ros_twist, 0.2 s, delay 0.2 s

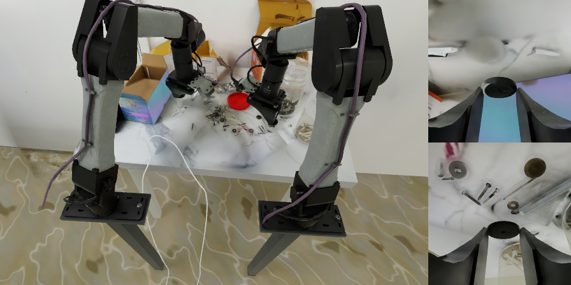R 316 -201 47, -2 5 -100, 89 -46 -4, 34. L 409 115 57, 3 -4 -100, -86 50 -5, 35. Camera -217 -28 571, 62 2 -78, 5 -100 2

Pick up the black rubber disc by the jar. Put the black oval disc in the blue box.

right_twist: {linear: {x: -0.063, y: 0.216, z: 0.103}, angular: {x: 0.92, y: 0.68, z: -0.59}}
right_gripper: {position: 0.029}
left_twist: {linear: {x: 0.035, y: 0.192, z: -0.021}, angular: {x: -0.51, y: 0.34, z: 0.41}}
left_gripper: {position: 0.030}
